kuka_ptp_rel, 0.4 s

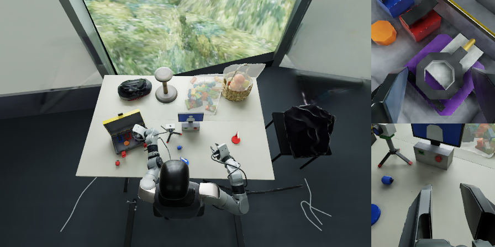R joints 15 -51 -32 -41 59 45 21, 269 -191 153, 81 46 -35, 49 -87 -2, 27. L joints -60 3 35 42 -21 26 69, 392 275 34, 26 67 -70, 93 -36 0, 61. Camera -144 -41 1193, 47 1 -88, 1 -100 0

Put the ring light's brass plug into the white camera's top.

R: GRIP(27.2)
L: PTP_REL {A1 -0.15, A2 -0.06, A3 0.09, A4 0.21, A5 0.17, A6 -0.06, A7 0.11}
L: GRIP(56.4)
